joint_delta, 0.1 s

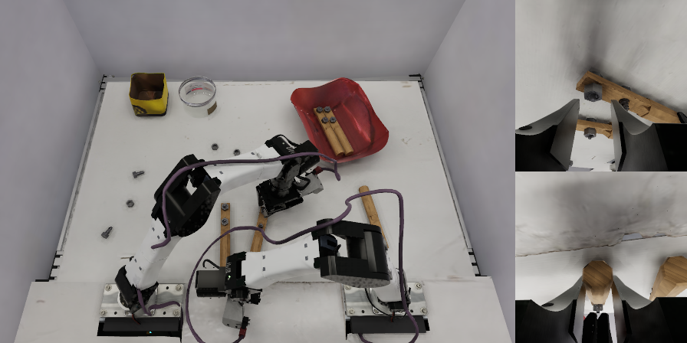R joints 88 118 71 -47 17 -74, 93 29 21, 28 -6 -96, 22 98 0, 27. L joints -54 128 102 -63 1 19, 240 -10 48, 0 -1 -100, -93 -36 0, 36. Camera -164 18 978, 49 0 -87, -1 -100 0

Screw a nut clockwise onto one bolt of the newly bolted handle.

R499499499499486498473 L508486556431500420507
